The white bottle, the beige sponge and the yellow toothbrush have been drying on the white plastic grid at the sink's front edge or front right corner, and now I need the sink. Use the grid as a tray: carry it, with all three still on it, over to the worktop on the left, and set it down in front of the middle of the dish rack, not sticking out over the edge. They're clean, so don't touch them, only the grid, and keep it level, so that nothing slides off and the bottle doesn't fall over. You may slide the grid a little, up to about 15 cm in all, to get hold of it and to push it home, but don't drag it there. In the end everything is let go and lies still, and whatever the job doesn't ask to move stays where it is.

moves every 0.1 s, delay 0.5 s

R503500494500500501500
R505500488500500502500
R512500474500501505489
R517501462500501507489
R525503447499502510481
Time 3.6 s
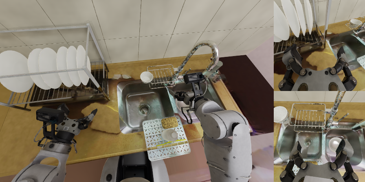C566 R564620308486560579598500518121e579610186 L445605281511520597599501488121e418583143

R528504437498502512487
R532507432498503516482
R531509431498504520488
R533513429496505523483
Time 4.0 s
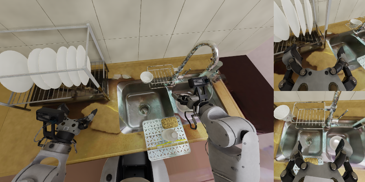C566 R565619303483558579598504518118e580609181 L445605281511520597599501488121e418583143

R532514429496505525489
R534516430496506525484
R533516430496506526489
R530516431496505526484
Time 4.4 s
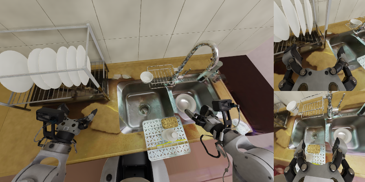C566 R575619277470552580594528517093e578597153 L445605281511520597599501488121e418583143

R528517431496504526489
R515524438496503527486
R502531444495503528491
R483538460495503526492e505506504
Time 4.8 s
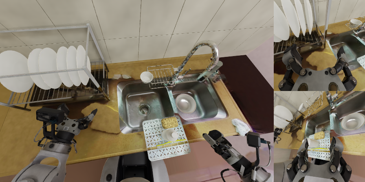C566 R585622250455539581577563513073e575580135 L445605281511520597599501488121e418583143

R470544473495503523500e484526509
R462541490498505520500
R460540497498505517500
R461535500499504515500
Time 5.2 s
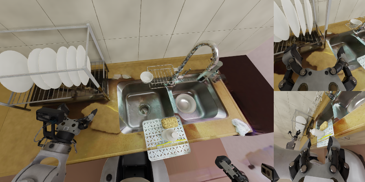C566 R592628225448520583546588508056e581568129 L445605281511520597599501488121e418583143

R465532502499504513500
R476522503499503509500
R485513502500502506500
R494506501500501503500
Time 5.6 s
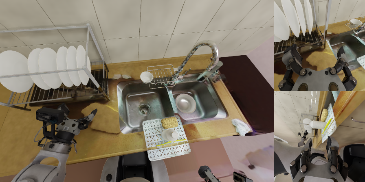C566 R580644214447509584517598500050e579575132 L445605281511520597599501488121e418583143

R499502502
hold
hold
hold
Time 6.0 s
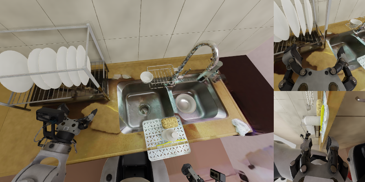C566 R567655214449503586501600497050e570584137 L445605281511520597599501488121e418583143

R496503506500500500493
R492507512500500500493
R488508521501500500487
R485509526501501501490
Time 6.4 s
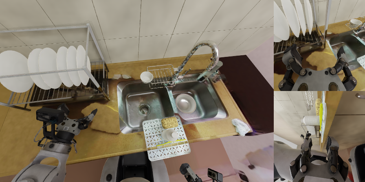C566 R566656214450502586500600497050e569586139 L445605281511520597599501488121e418583143

R485505527501501501487e495509509
R485502525500500501492e495506506
R487499520500499500491
R490498518501500500495
R495499510501500500473
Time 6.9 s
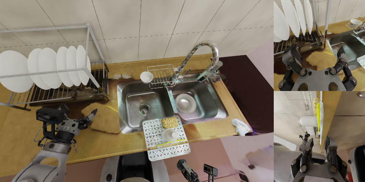C566 R563659220449502586500600497038e567588141 L445605281511520597599501488121e418583143

R498499503501500500475
R499500500500500500487
R500500500500500500494
R500499500500500500494
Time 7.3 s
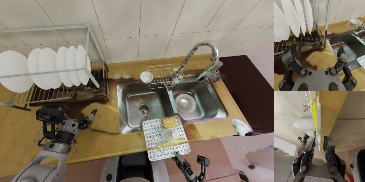C566 R558660228450503586500600497027e564591144 L445605281511520597599501488121e418583143

R500499500500500500494
R500496500
R500492500501500501494
R500484500
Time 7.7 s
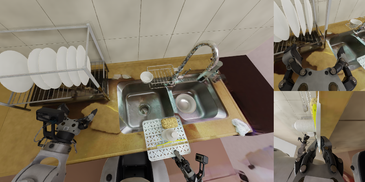C566 R556660231450502586500600498006e563592145 L445605281511520597599501488121e418583143

R500478500502500501494
R500480500503501501494
R500486500
R499492500
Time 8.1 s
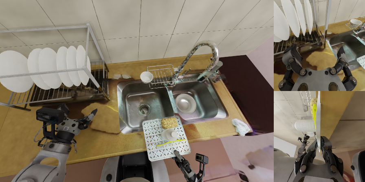C566 R556659231450502586500600498006e563591144 L445605281511520597599501488121e418583143

R500496501
hold
hold
hold
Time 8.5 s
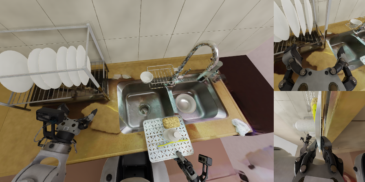C566 R556653231450499587498600500007e562588141 L445605281511520597599501488121e418583143

hold
R500498501 L501501498499500498500
R499498501 L502501496498499495500
R498493501500499500494 L504503492495499490494
R496490502500497500494 L506504488493498486494
R494484503501496500494 L508505483491497481488
R492480504500496500494 L510506480489497476491
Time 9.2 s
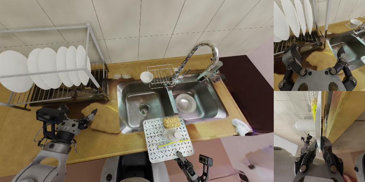C566 R556651231450499587498600500007e562587140 L445606281511520597599501488121e418582143

R489478505500494499494 L510507479488497475487
R487477506501493500494e507491492 L509507479488497475491
R485480509501492500494e511495495 L509507478487497475487
R483484509500490499494 L509507478487497476491
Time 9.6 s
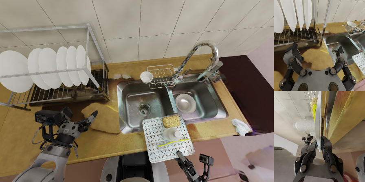C566 R555648231448498586497600500007e561586139 L447607277513526596598483491114e421581140

R480489511500489499494 L510506479488496476487
R479493513501488500494 L510507478488496475490
R478495514501488500494 L511508477488497475486
R478496515501487499494 L511510476489498475490
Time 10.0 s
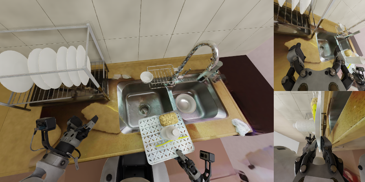C566 R552641234443498582497600501007e562584137 L451610270521534592587451499101e426577135

R477496515501487500494e523515514 L516518472494502475485
R477496516502487500494e525515517 L521524468498505475489
R477498514501487499494 L524531464502507477485
R478498514501487499494 L527533464508508479490
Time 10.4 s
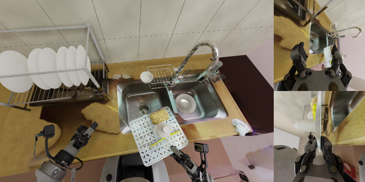C566 R544636237431499573497600499007e566585138 L455613261531541586562423514085e431573130

R480497513501489500494 L525532469508508483488
R482497513501490500494 L522528474507508486492
R486498510501492500494e519509518 L515518483505505491493
R490498508501494500494e520506515 L509513490502503494500
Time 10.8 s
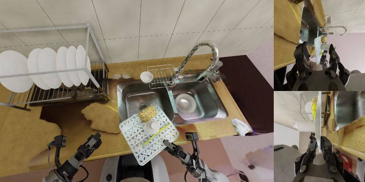C566 R534635243418499558497600499007e574592145 L464620249551528581526405517065e434570127

R494500503501496499494 L504505496501502497500
R497500502 L502503499
hold
hold
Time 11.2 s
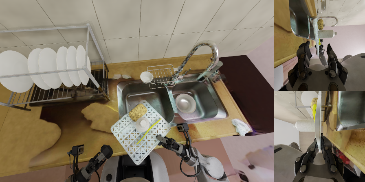C566 R526635248411498545497600499007e578597152 L474630237564505577504400502051e433575131

hold
hold
L504500504
L508500508
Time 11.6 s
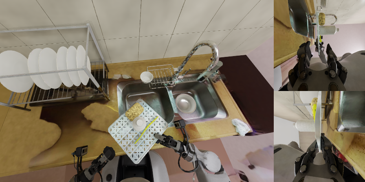C566 R524634249409498541498600499007e582599155 L475633235565501576501400501049e432577133

L514499515501500499488
L518499519501500499488
L519499520501500499485
L519500520501500499490
L515500516501500499490
L511499513501500499494
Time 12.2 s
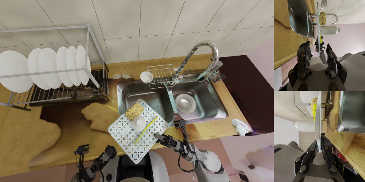C566 R524634249409498541498600500007e582599155 L478633237566502575501400501047e433579134

L506500507500499500473
L502500502500499500475
L500500500500500500488
L500500500500500500495
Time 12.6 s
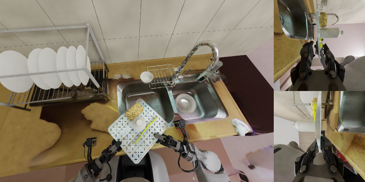C566 R524634249409498541498600500007e582599155 L485633245567500575500400500029e437584137

L500500500500500500495
L500500500500500500495
hold
hold
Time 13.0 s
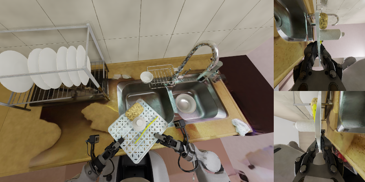C566 R524635249409499541498600500007e582599156 L487633247566500575500400500006e439586139

hold
hold
R500500500499499501530
R500500500499499501530
R500501500500500499523
R500502499500500499506
R500502499
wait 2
R505500498
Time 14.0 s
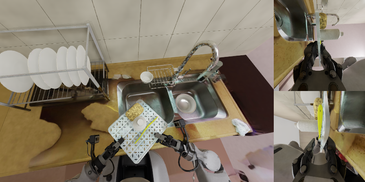C566 R524634250409498540497600500032e582599156 L488634247566500575500400500006e439586139

R510500497
R522501495500500500506 L499499500
R531502493499500500506 L497499499
R535504492499500499509e531489499 L491499497
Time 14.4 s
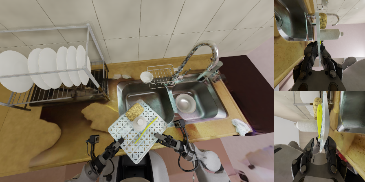C566 R524634249409498540498600500035e583599156 L488634247566500575500400500006e439586139

R535504492500500499506e534487500 L485500496500499500495
R525505492499499498505 L477500493500498500495
R516504495 L471501490
R507501497 L463502488500498500495
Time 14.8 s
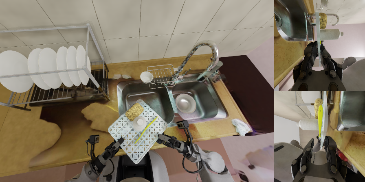C566 R530634248408497540497600500039e586598155 L487633247566500575500400500006e438586139

R503501499e515493502 L459503487500497500495
Re517493503 L457504486499497501495
R500501498 L457504485499497501495
L457504485500496500495e490490496
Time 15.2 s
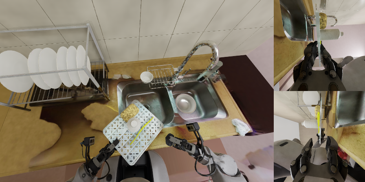C566 R541635246408498540498600499046e595594155 L482633245565499576499400499006e436584138

L458505484500495500495e496492495
L459507484499492501495
Re510496502 L461510482499490501495
Re511495503 L464512479499487500495e519497491
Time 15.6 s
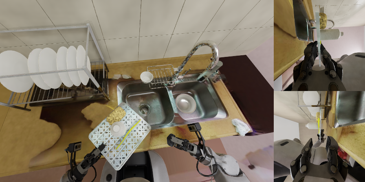C566 R543635245408499540498600499047e599592156 L464632240562498579498400498006e427579136

R500501498 L466514478498484500495e530500490
L466515478499480500495
L466516477499480500495
L468517477499481500495
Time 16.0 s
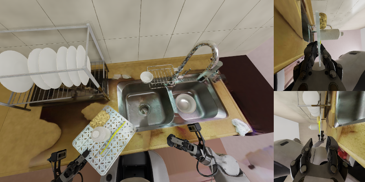C566 R543635245409498540498600499047e600592156 L447634233554497584498400497006e426576133

L466515479499480500495e549515508
L465515482500480500495
L464515483500480500495
L466516485499482500495
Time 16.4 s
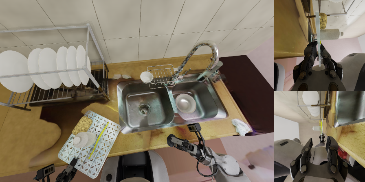C566 R543635245408499540498600499047e602591157 L433639224533497594499400497006e435576131

Re505498502 L468516486499484500495
Re506497502 L472515489499487500495
L476515491499489500495
L483515494499492499495
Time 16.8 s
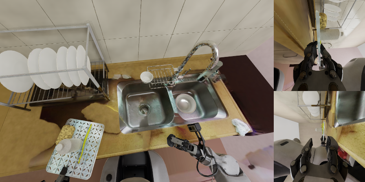C566 R543635245408499540498600499047e602591157 L420645215507497600500400497006e451581133

L488515496499494499495
L494514498499497500495
L496512499
L498509500
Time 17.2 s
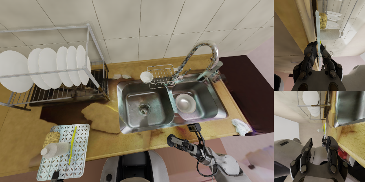C566 R543635245408499540498600499047e603590157 L408651209486499599500400499006e456586139

L498507500499499499495
L499505500
L500504499
L500503498499499499522
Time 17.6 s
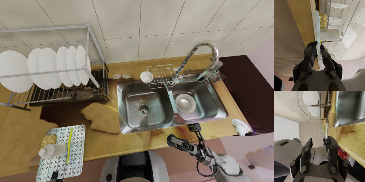C566 R543635245408499540498600499047e604590157 L405656207480500598500400500006e457590144

L500502499499499499522
L500502499500500500516
L501502498
hold
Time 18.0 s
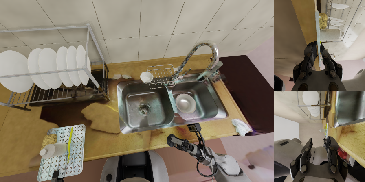C566 R543635245408499540498600499047e604590157 L404658207480501598500400501006e457592146

hold
hold
hold
hold
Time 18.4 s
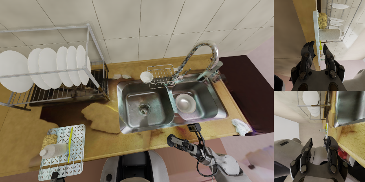C566 R543635245408499540498600499047e604590157 L404658207479501598500400501026e457592146

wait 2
L500500500498500499500
L501500500497501499500
L504498497492503500500
L505500496487504500500
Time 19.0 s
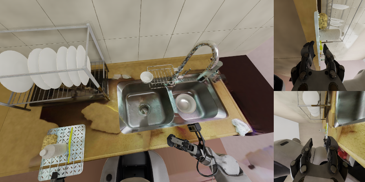C566 R543635245408499540498600499047e604590157 L404659207479501598500400501026e457592146

L506498494484505500500
L507497494482506500500e512475477
L506496493482506501500e507472476
L510497493482507500500
L510498495483507500500
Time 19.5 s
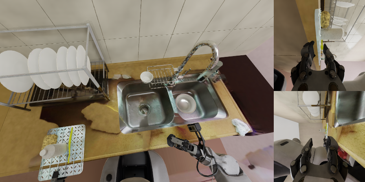C566 R543635245408499540498600499047e604590157 L405659207482507598499400507026e459591145

L507497496483507500500
L504496500487505500500e491477481
L503495503492503501500e486478482
L504495507496503500500
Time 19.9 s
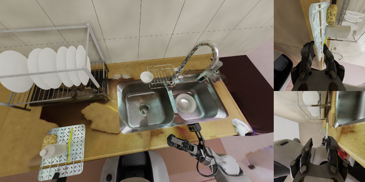C566 R543635245408499540498600499047e604590157 L407659205489531594499405531026e464581137

L501494512
L498493515
L497492517e487493493
L497494520e483494493
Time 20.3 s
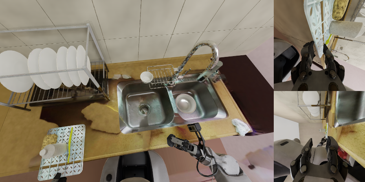C566 R543635245408499540498600499047e604590157 L410658204498553585501415553027e464573130

L499498519
L499500520
L498501522
L498501520e488504501
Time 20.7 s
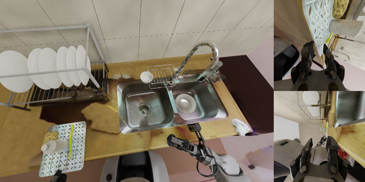C566 R543635245408499540498600499047e604590157 L410656208499555584502416555027e462570128

L498501518e487503500
L499501511
L500501507
L500501500
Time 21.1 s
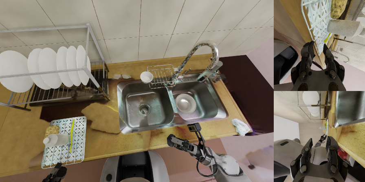C566 R543635245408499540498600499047e604590157 L408655215500555583502417555027e457571127

L501500494
L502497488
L502495484
L501480485499503501516e497477487
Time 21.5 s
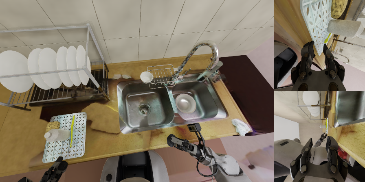C566 R543635245408499540498600499047e604590157 L408656221500555584502416555027e453572128

L501466486499505501516e494469484
L501470489499505502515
L500480492499503501508
L500490497
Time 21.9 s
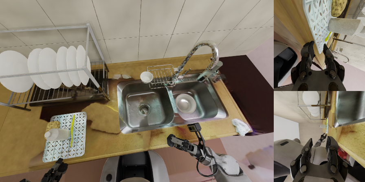C566 R543635245408499540498600499047e604590157 L408655219500554584502416554027e454571127

L499497499
hold
hold
hold
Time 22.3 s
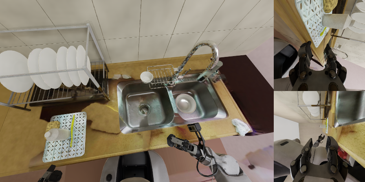C566 R543635245408499540498600499047e604590157 L409644214505554584505416554046e453562122

hold
hold
hold
hold
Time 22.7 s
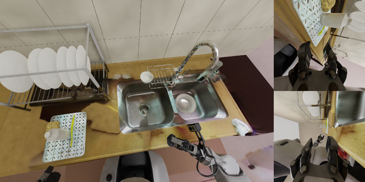C566 R543635245408499540498600499047e604590157 L409643213505554584506416554048e453560122

hold
hold
hold
hold
